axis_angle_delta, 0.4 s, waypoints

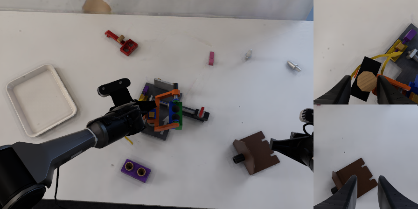R 224 -316 250, 61 -8 -79, -11 -99 2, 23. L 330 111 113, 45 19 -87, 40 -92 1, 31. Camera -1 -14 873, 43 4 -90, 6 -100 -2

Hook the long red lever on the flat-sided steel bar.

right position: 0.0 0.0 0.0; gripper: 2.2
left position: 0.0 -0.8 3.2; rotation: -0.07 0.02 -1.00 2.3; gripper: 3.1
